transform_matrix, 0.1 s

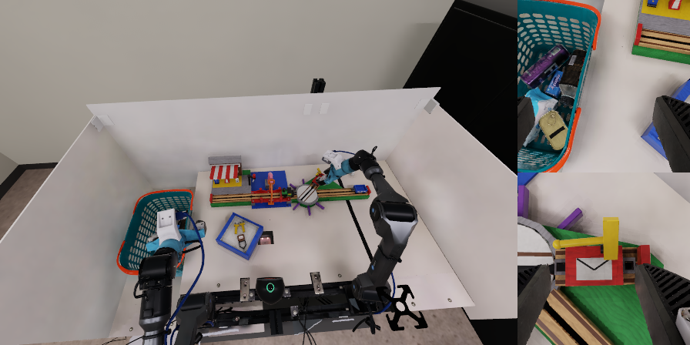R 486 -266 97, 35 35 -87, 70 -72 -1, 64. L 213 326 225, 70 12 -71, 17 -99 1, 90. Camera -68 77 866, 62 -3 -79, -7 -100 -1
right matrix: 0.623 0.697 0.354 0.486 0.601 -0.717 0.354 -0.266 0.501 -0.008 -0.866 0.097; gripper: 0.064
left matrix: 0.695 0.168 0.699 0.213 0.122 -0.986 0.116 0.326 0.709 0.005 -0.706 0.225; gripper: 0.090

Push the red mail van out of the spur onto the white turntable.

right matrix: 0.622 0.699 0.355 0.494 0.604 -0.716 0.351 -0.258 0.499 -0.004 -0.866 0.076; gripper: 0.065
left matrix: 0.695 0.168 0.699 0.213 0.123 -0.986 0.115 0.326 0.709 0.006 -0.705 0.225
